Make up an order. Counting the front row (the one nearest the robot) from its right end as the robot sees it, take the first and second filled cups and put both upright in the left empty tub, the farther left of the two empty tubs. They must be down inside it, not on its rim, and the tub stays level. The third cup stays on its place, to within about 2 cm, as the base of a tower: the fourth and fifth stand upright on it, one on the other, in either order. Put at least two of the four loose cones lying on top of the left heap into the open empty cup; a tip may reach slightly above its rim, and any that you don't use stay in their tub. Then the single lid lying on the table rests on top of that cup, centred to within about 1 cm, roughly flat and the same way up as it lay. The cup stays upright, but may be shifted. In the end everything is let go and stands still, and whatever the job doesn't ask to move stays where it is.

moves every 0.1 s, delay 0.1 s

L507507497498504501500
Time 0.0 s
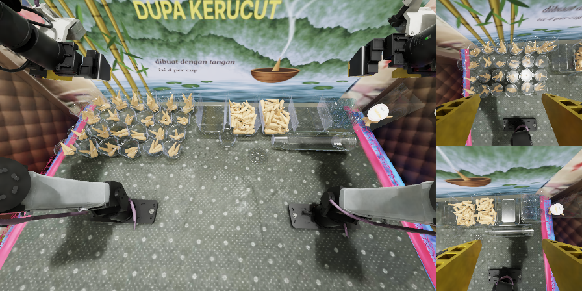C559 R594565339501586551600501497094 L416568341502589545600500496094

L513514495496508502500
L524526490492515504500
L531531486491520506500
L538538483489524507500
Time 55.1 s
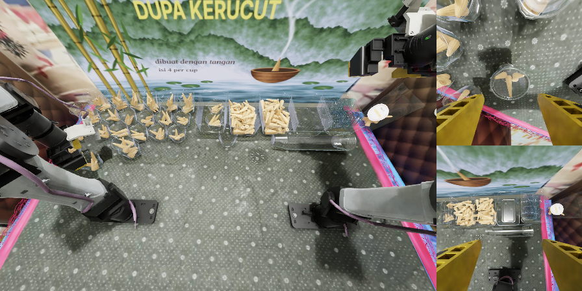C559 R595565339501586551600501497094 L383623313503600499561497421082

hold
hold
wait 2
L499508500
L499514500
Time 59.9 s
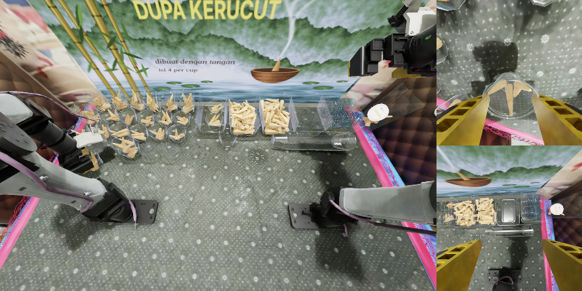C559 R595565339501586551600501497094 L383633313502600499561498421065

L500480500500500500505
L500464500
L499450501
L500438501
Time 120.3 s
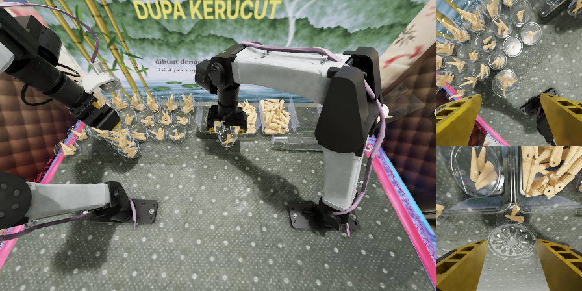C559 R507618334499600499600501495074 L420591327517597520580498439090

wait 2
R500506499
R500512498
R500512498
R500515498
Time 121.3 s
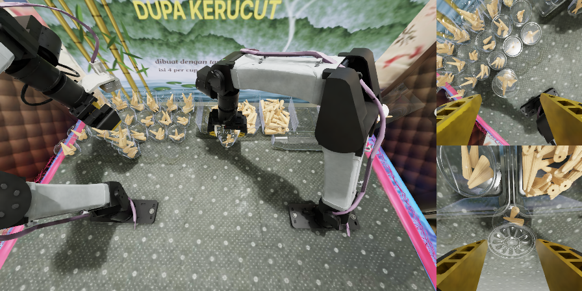C559 R508622334500600499600500495074 L420591327517597520580498439090

R498513500
R499515499
R500514499
R499511500
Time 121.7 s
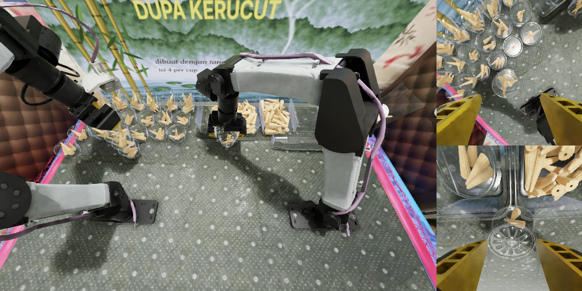C559 R508624334500600499600500495074 L420591327517597520580498439090

R500509500
R500508500
R500508499
R501507499
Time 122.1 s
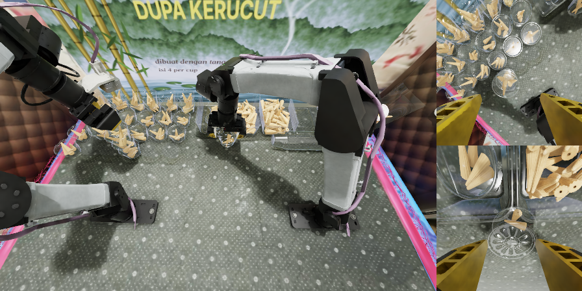C559 R507625334499600500600501495074 L420591327517597520580498439090

R501508499
R501508498
R501507498
R501508498
R501507498
R501507498
R501507498
R501507498
R501507498
R501507499
R501506499
R500504500
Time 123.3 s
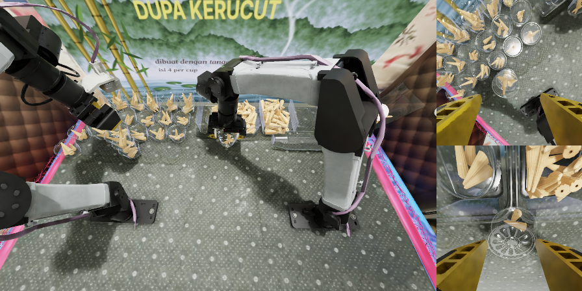C559 R508626334500600499600500495074 L420591327517597520580498439090

R500503500
R500503500
R500503499
R500502499
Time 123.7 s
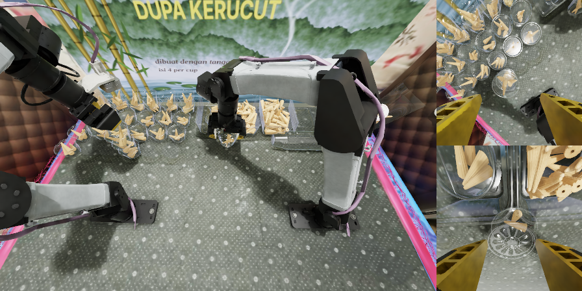C559 R507626334499600500600501495074 L420591327517597520580498439090

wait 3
R502502503
R503502505
R504503507
R503505507
R504506507
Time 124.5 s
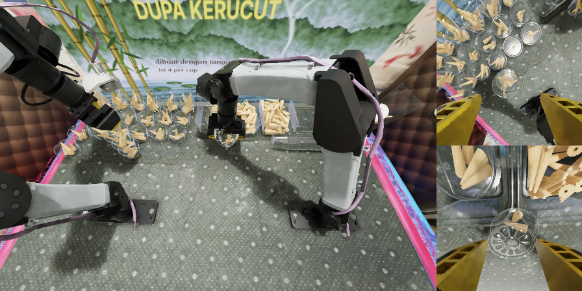C559 R507627334500600499600500495074 L420591327517597520580498439090

R504506507
R504504506
R504503505
R505503505
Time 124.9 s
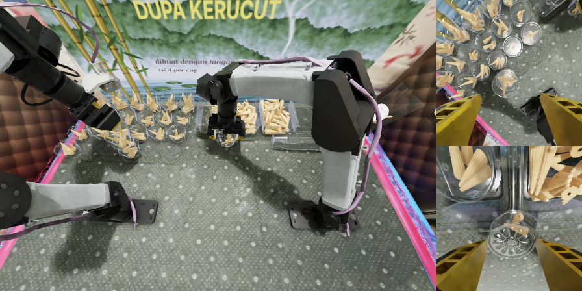C559 R507628335499600499600500495074 L420591327517597520580498439090

R505503504
R505502504
R504503503
R504502502
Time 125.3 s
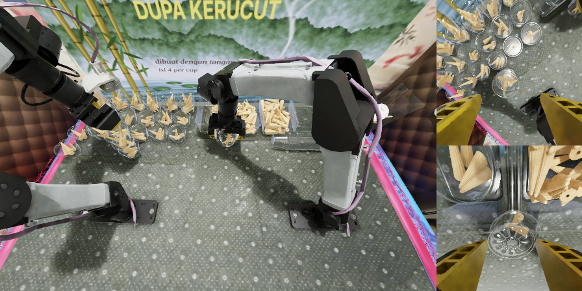C559 R508628335499600500600501495074 L420591327517597520580498439090

R504502502
R504502502
R504502502
R504503502
R503502501
R503502501
R503502501
R502502501
R502502501
R502502501
R502502501
R502502501
R502502501
R502502501
R502502500
R501502500
R501502500
R501502500
R501497500
R501492500
R501492500
R501491500
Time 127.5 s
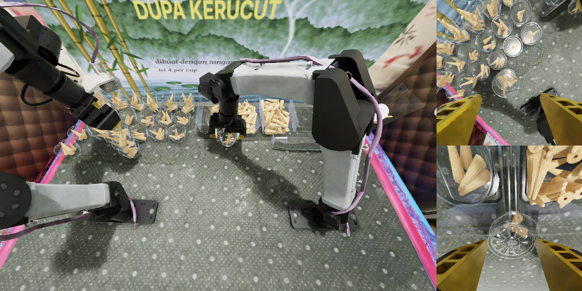C559 R508628336499600499600501495074 L420591327517597520580498439090

R500492501
R500492502
R500492504
R500493505
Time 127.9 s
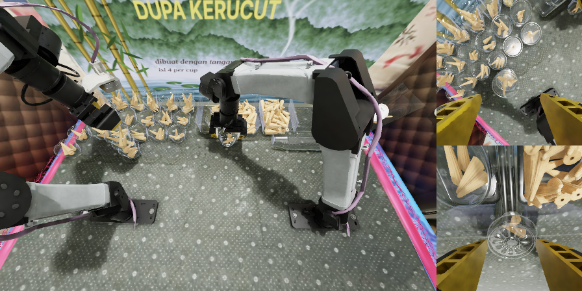C559 R509628336500600499600500494074 L420591327517597520580498439090

R500493503
R499493502
R498492501
R498492500
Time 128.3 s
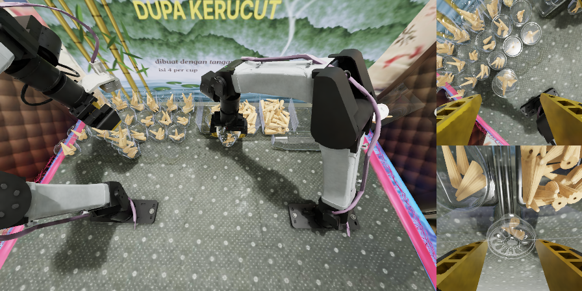C559 R509628337500600499600500494074 L420591327517597520580498439090

R498492500
R498492501
R498492501
R498492501
R498492501
R498492501
R498492501
R498493501
R498495501
R498496500
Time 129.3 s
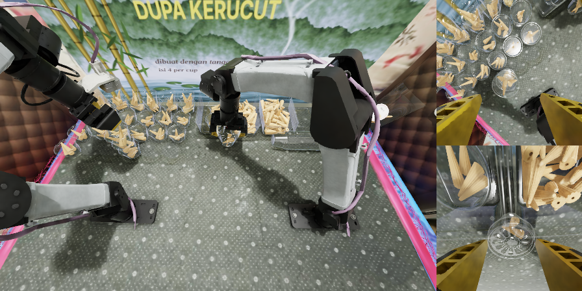C559 R509627337500600499600500495074 L420591327517597520580498439090

R499497500
R499497500
R498497500
R499497500
R498497500
R498498500
R499498500
R499498500
R498498500
R498498500
R499498500
R499500500
R499503500
R499505500
R499507500
R500507500
R500507500
R500506499
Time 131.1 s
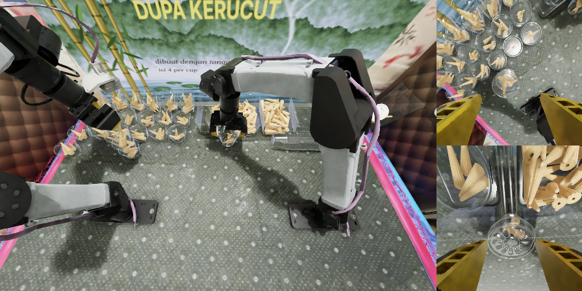C559 R509627338500600499600500495074 L420591327517597520580498439090

R500505499
R500505499
R500505499
R500505499
R500505499
R500505499
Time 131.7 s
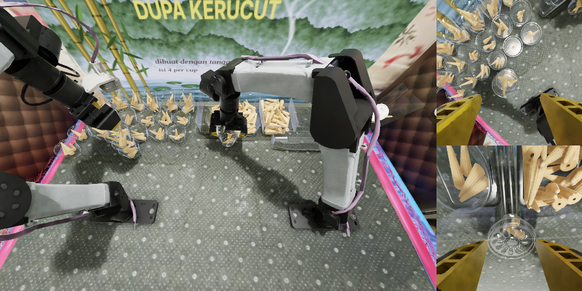C559 R509628338500600499600500495074 L420591327517597520580498439090

R500504499
R500502500
R501502499
R501502499
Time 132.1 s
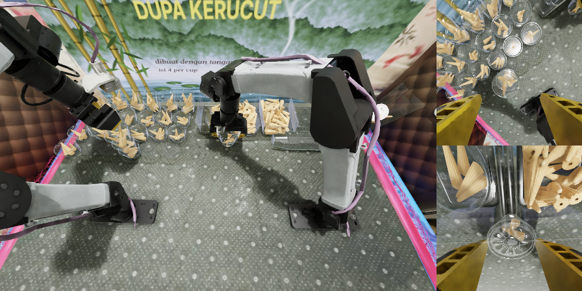C559 R509629338500600499600500495074 L420591327517597520580498439090

R501501499
hold
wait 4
R501501498500500500514
R501501498500500500510
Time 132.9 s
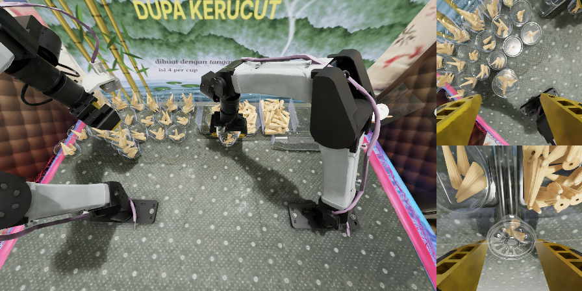C559 R509629338500600499600500495076 L420591327517597520580498439090

R500499499500500500505
R498495501
R497495502
R497495502
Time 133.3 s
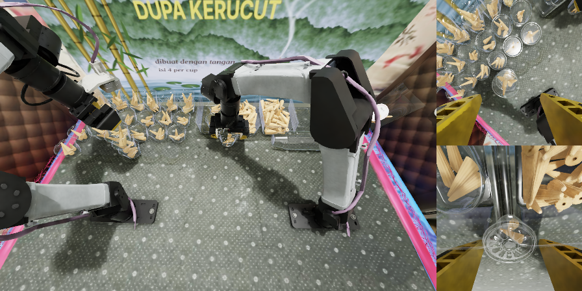C559 R510630337500600498600500495084 L420591327517597520580498439090

R497495502
R497484501
R497474500
R498457498504500501500
R499443496507500501500
R510431487512500500500
R519422479517500500500
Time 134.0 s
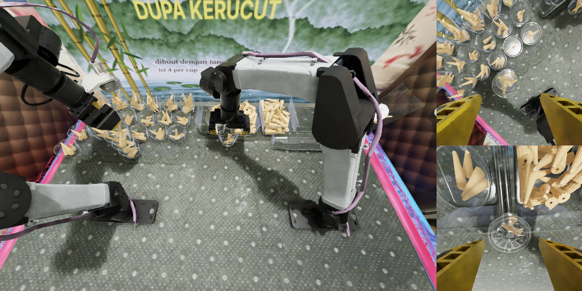C559 R510623338501600501600499495084 L420591327517597520580498439090

R525426474518500500500
R529438474517501499500
R525458480512502498500
R519473486509502497500
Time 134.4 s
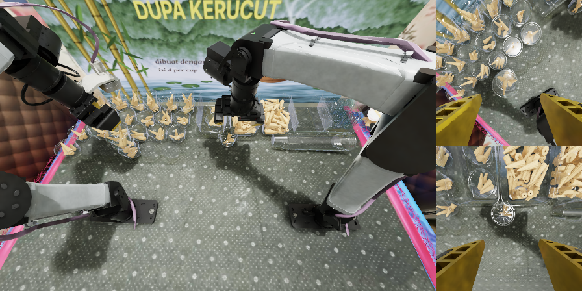C559 R516602331499598519600502497084 L420591327517597520580498439090

R511484492505502498500
R506489494504502499500
R503490496503502500500
R502490496
